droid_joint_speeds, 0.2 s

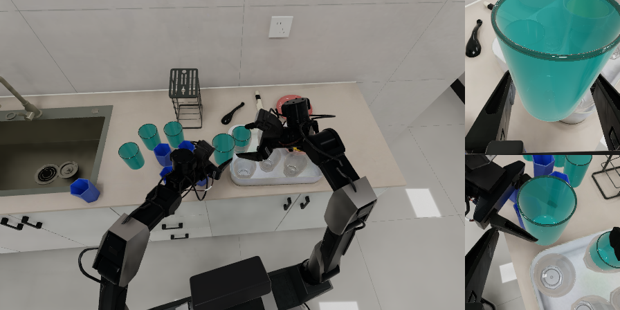R joints 10 106 -117 50 40 -29, 383 -169 269, 47 75 -46, 85 -52 1, 100. L joints -43 125 -102 -8 -15 7, 409 -104 178, 49 -83 -26, -86 -51 0, 67. Camera -3 -3 869, 49 -16 -85, -28 -96 2

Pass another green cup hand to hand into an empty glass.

[0.01, 0.03, -0.16, 0.17, 0.01, -0.01, 0.05, -0.04, 0.08, -0.17, 0.10, -0.01, 0.01, 0.75]
